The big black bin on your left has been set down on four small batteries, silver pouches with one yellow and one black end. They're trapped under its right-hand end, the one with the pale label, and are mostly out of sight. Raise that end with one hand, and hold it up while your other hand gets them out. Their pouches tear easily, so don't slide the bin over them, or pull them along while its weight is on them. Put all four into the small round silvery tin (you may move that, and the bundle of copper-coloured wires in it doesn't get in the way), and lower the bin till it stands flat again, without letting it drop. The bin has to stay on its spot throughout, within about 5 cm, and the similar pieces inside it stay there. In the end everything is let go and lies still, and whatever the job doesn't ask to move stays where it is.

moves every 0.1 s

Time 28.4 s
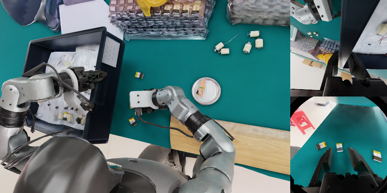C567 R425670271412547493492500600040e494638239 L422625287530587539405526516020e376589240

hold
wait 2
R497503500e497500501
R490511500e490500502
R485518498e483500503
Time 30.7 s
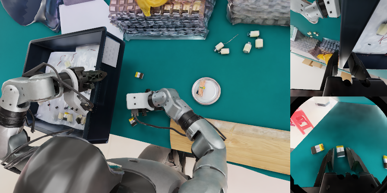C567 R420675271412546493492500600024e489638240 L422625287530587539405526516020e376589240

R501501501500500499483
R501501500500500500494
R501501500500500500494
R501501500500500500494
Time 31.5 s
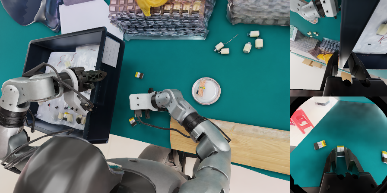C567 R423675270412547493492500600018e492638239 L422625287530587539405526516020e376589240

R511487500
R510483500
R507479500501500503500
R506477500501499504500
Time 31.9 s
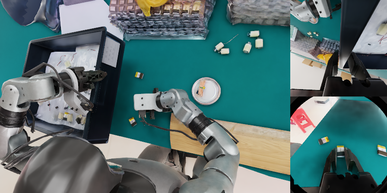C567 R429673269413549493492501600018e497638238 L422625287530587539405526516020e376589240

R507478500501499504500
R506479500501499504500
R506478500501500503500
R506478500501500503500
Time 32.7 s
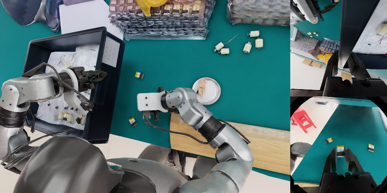C567 R436663268413549493492501600018e504637236 L422625287530587539405526516020e376589240

R507478500501499504500
R505482501501499503500
R502486501502499503500
R499490502502500503500
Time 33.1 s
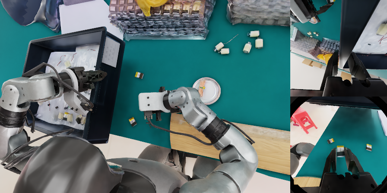C567 R438660267413548492492502600018e506636236 L422625287530587539405526516020e376589240

R498491502502500503500
R498492503502500503500
R498493502502500503500
R498493502502500503500
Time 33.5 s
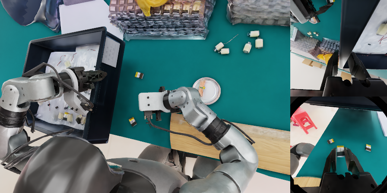C567 R438659268412548493492501600018e506636236 L422625287530587539405526516020e376589240

R498494502
R499496501
R499498501
hold
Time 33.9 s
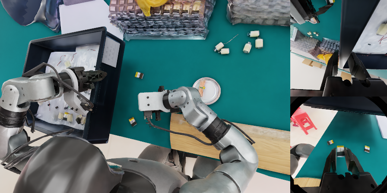C567 R437658268412546493492500600018e507636236 L422625287530587539405526516020e376589240

hold
hold
R503500504500503500500e501500498
R512502514499511502500e504502491
R527507527498521504500e508504480
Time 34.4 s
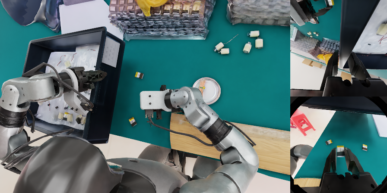C567 R440658270411545499499500600018e507637233 L422625287530587539405526516020e376589240

R547512539497532505500e512505470
R566517544498539503500e514504463
R583520541500543501500e514501460
R593521533501543497500e513498459
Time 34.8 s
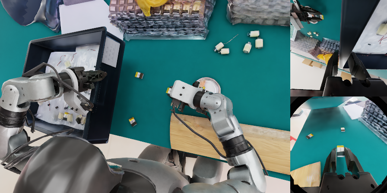C567 R463666281418543538544505590018e511638221 L422625287530587539405526516020e376589240

R594518522502539495500e512495463
R581513512502531494500e509494471
R557507505501520495500e506495481
R530503502501510497500e503497491
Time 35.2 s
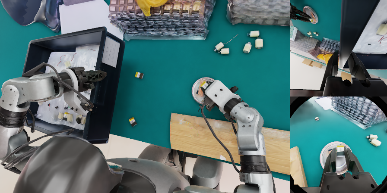C567 R487670285438546563571500570018e514636211 L422625287530587539405526516020e376589240

R512501500500504498500
R505502498
R503503498
R503503497
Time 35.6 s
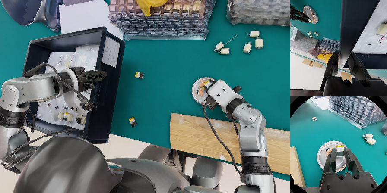C567 R488669285439545565573499569018e514636211 L422625287530587539405526516020e376589240

R503503497
R502503498
hold
hold
hold
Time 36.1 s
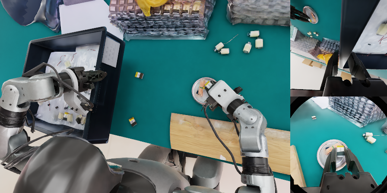C567 R489670284440547565573499568018e514636210 L422625287530587539405526516020e376589240

R500497499500500500533
R499493499500500500533
R498487500500500500523
R497484501500500500505
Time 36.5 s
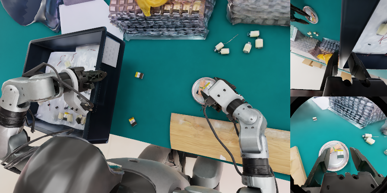C567 R489667284440547564573500569050e515635210 L422625287530587539405526516020e376589240

R497482501
R497483501
R499489501
R500495500
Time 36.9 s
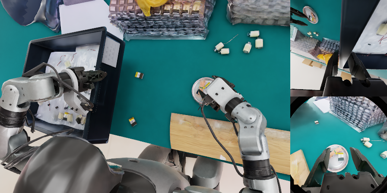C567 R488663284440547564573500569051e516635210 L422625287530587539405526516020e376589240

R501498501
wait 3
R495500500501498501500e499501502
R480503500500493503500e495504507
R459507498499486506500e490508515
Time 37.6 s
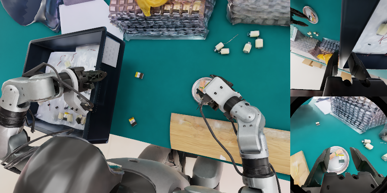C567 R484663285436545562570501571051e515635212 L422625287530587539405526516020e376589240

R436511493498478509500e484511522
R420513485498470509500e480512528
R408512474499463508500e476511532
R404511462500458505500e472508534
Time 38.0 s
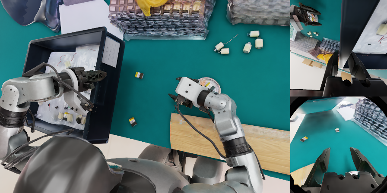C567 R457665283414537536541507591051e508639222 L422625287530587539405526516020e376589240

R408510450501455502500e471505534
R419510442503454499500e470501533
R436512439505455497500e472498529
R453512442505460495500e474497524
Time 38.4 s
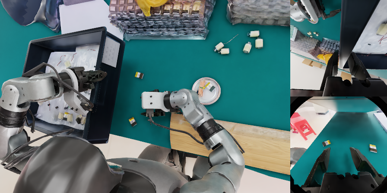C567 R433667269407537495496504600051e500640233 L422625287530587539405526516020e376589240

R469512452505468495500e479496518
R482509467504478496500e486497511
R490505481502488498500e492498506
R494501491501494500500
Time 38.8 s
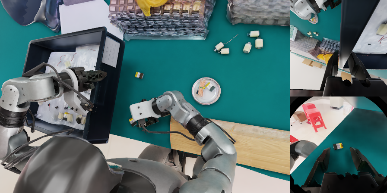C567 R425671258414543472469501595051e495639238 L422625287530587539405526516020e376589240

R496499495501497501500
R496498496
R495497496
R496497496
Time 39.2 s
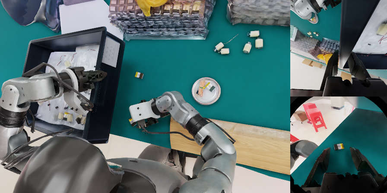C567 R425671258414542471468500595051e495639238 L422625287530587539405526516020e376589240

R497498498
R498498499
hold
hold
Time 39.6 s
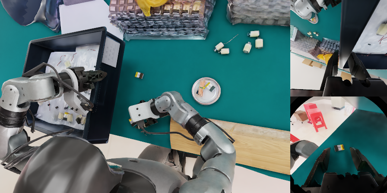C567 R424670257414542470467499594051e494639238 L422625287530587539405526516020e376589240

hold
R497504499e496500501
R491511496e490501501
R486518493500499499500e484501501
R488518494e485501500
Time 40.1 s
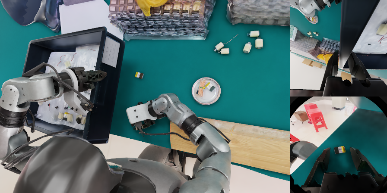C567 R421673256415542469466500594051e491639238 L422625287530587539405526516020e376589240

R494512496e491500500
R499506499
hold
hold
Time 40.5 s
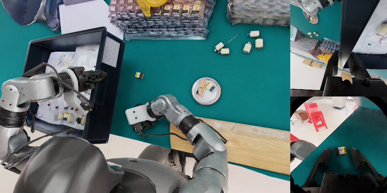C567 R419675255415542469465499594051e490639238 L422625287530587539405526516020e376589240

hold
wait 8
R501501500499500500471
R501501500499500500471
R501501500499500500482
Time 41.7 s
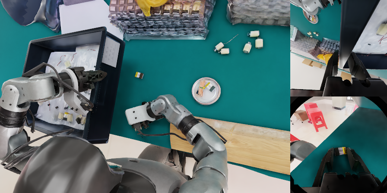C567 R419675255415542469465499594032e489639238 L422625287530587539405526516020e376589240

R502501500500500500490
R502501500500500499490
R501501501500500499490
R506497500
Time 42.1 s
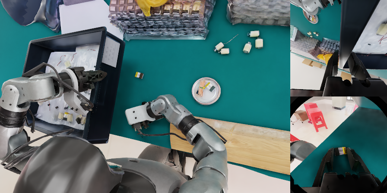C567 R419675255415542469466500594032e490639238 L422625287530587539405526516020e376589240

R510493499
R509491499
R508488499
R508485499
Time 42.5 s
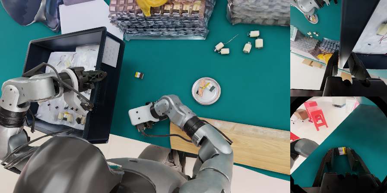C567 R424675255416545469466502594032e494639237 L422625287530587539405526516020e376589240

R509481499501500504490
R507480498501500504490
R508480498501499504490
R508480499501499504490
